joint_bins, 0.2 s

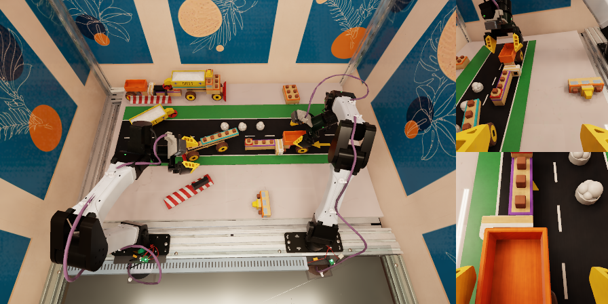R joints -13 128 105 -77 -45 -107, 413 -281 88, 3 71 -70, 100 -1 3, 86. L joints -12 68 45 -17 65 46, 243 102 221, 13 -96 -27, -99 -9 -14, 64. Camera -166 -1 943, 50 -1 -87, -1 -100 0

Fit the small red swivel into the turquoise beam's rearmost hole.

124 130 138 117 128 122 237 128 148 147 116 114 130 179
